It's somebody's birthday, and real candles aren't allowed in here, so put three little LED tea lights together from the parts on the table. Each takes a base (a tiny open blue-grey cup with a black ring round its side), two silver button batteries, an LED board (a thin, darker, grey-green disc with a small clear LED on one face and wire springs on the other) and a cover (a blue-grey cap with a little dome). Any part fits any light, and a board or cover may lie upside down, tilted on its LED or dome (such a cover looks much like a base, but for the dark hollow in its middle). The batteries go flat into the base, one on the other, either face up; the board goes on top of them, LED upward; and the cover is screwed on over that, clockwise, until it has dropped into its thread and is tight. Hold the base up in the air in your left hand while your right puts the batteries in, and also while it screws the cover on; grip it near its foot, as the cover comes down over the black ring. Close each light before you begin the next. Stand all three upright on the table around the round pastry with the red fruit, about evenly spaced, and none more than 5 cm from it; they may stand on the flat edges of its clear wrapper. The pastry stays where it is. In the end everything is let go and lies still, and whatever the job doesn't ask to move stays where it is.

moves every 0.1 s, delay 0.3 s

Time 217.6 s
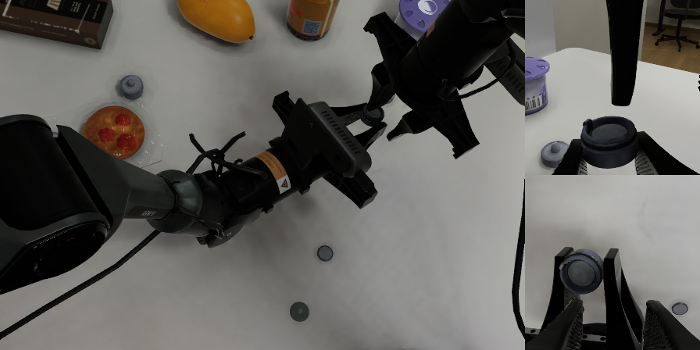C566 R555644331486599501550508414032 L549650347577513562563494423026

R500502493499509498500 L478474514506497500490
R499505487498519497500 L489487505
R498512472496529493500 L495494501
R497518462496534491500 L496497500
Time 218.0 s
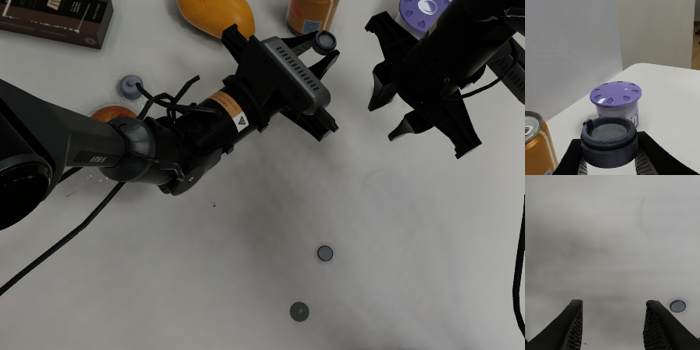C566 R555643331486599501549508413032 L537640357572507569569504427026

R495524452500515489500 L496496501
R493527447503495489500 L496496501
R490526455504469492500 L497496501
R489523467504455495500 L497497502
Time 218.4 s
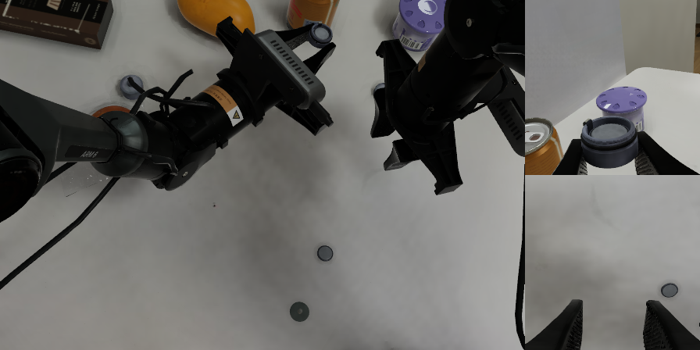C566 R555647319495600498519499402032 L537640357573507568568504427026

R481527478503449498500 L498498501
R475533483502449500500
R473537488500471502500
R475538492499493503500
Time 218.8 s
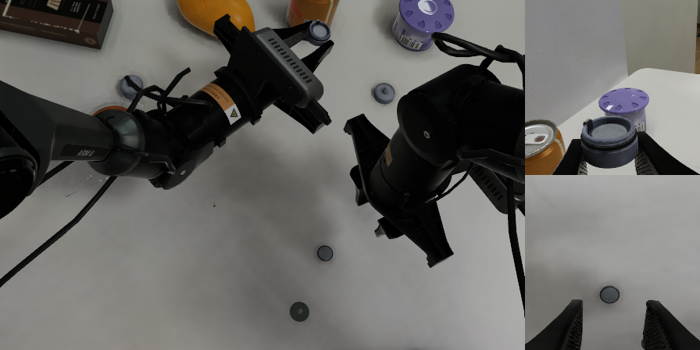C566 R551654305502600501556500417032 L536639357572506569568505427026

R484532496499504502500
R491527497499504501500
R496518497
R498511496
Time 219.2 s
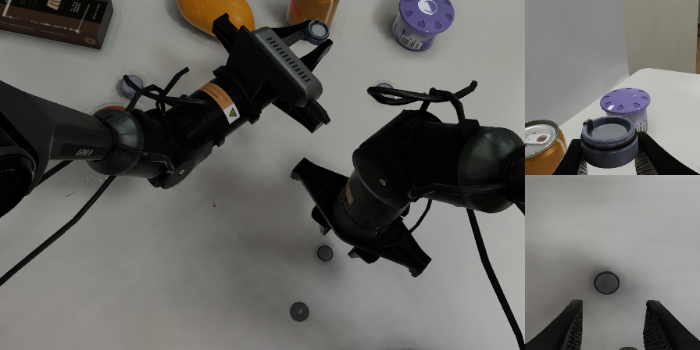C566 R544664303500600501573501432032 L536639357572506569569505427026

R499507496
R499506495
R500505495
R500505495
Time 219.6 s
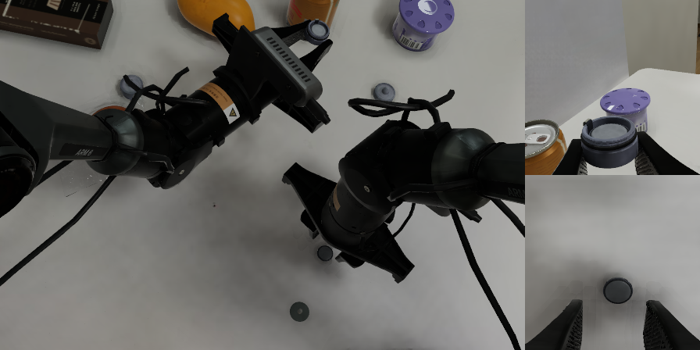C566 R543668303499600501572501430032 L536639357572506569569505427026

R500504496
R500503498
hold
hold
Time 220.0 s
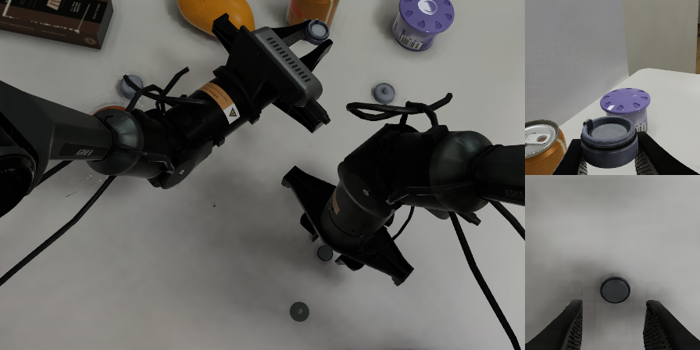C566 R543669302500600500572501431032 L536639357572506569569505427026

hold
hold
R500506500
R499512499
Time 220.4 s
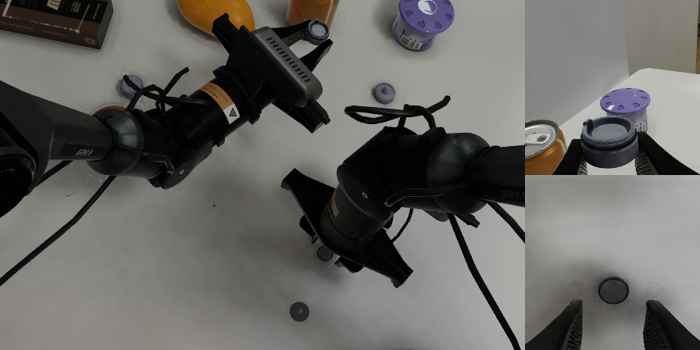C566 R543669302500600500572501431032 L536639357572506569569505427026

R499515499
R499516500
R499512501
R500508501
R500504501
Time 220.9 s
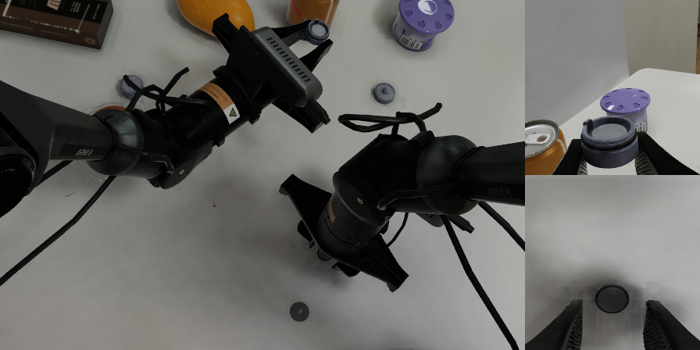C566 R543673301500600500571500430032 L536639357572506569569505427026

R501502501
hold
hold
hold
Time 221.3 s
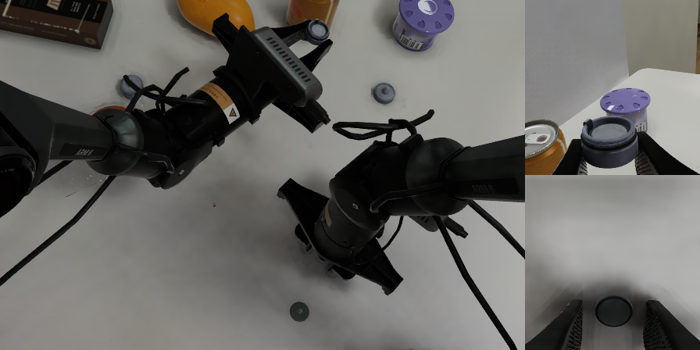C566 R543675301499600500571501430032 L536639357572506569569505427026

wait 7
R501501501501499500476
R501501501501499500476
R501500501501499500488
R500500501501500500492
R500494501500500500492
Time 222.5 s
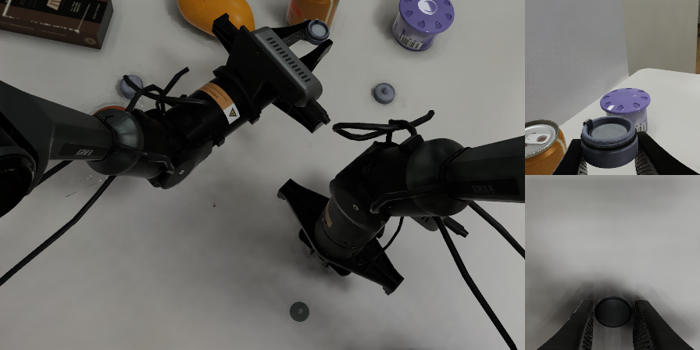C566 R543675301500600500572501430018 L536639357572506569569505427026

R500487501500500501491
R505475503504504503490
R511464506509510506490
R520454515510524508490
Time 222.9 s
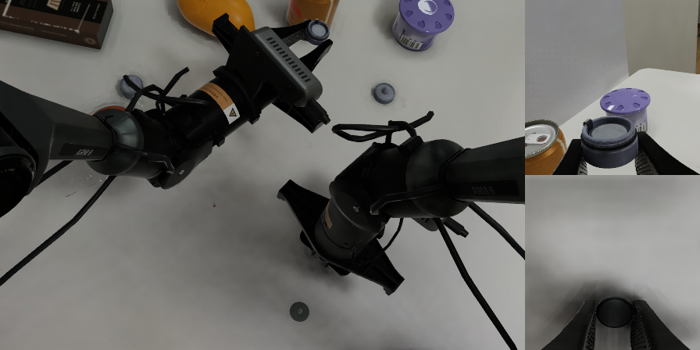C566 R543675302499600501572501431018 L536639357572506569569505427026

R525449524509536510490
R523448537504536508490
R518450543498533506490
R511450549493514504490
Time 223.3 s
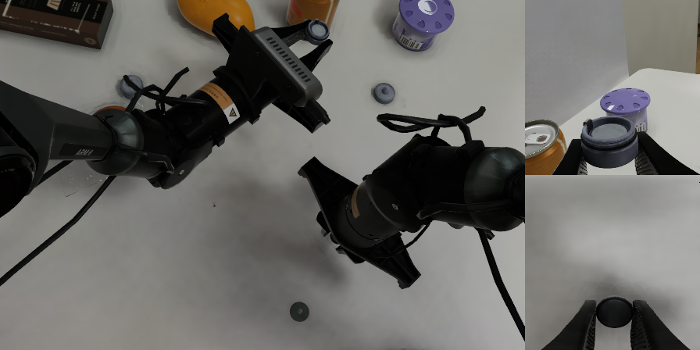C566 R548660309492598515552517416018 L536639357572506569569505427026

R508450549489497503490
R504461536488485503490 L508509492499502501490
R502471522488481504490 L517517483499504502490
R500483507491486503490 L528530470497508502490
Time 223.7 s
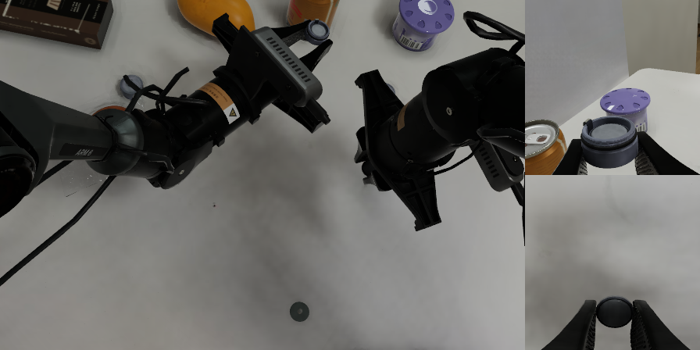C566 R552646324491599514535516408018 L536639357572506569569505427026

R499490499495493502490 L536540460495510503490
R498494497497498502490 L540537452495511501490
R499495498 L541529448497512499490
R499495498 L533511455501510496490
